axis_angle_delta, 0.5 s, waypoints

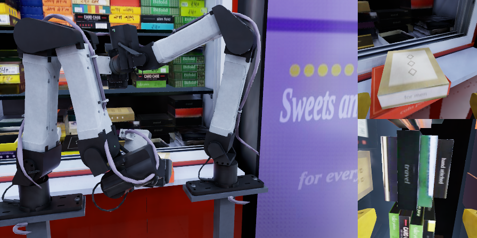R 336 30 321, 98 15 -10, 10 4 99, 83. L 58 -30 80, 87 -49 -11, -49 -87 0, 94. Camera -688 83 354, 95 -26 -20, -26 -97 0

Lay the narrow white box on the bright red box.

right position: 0.0 0.1 0.3; rotation: 0.76 -0.64 -0.05 0.6; gripper: 8.4
left position: 0.2 0.4 0.2; rotation: 0.64 -0.74 0.20 1.0; gripper: 9.4
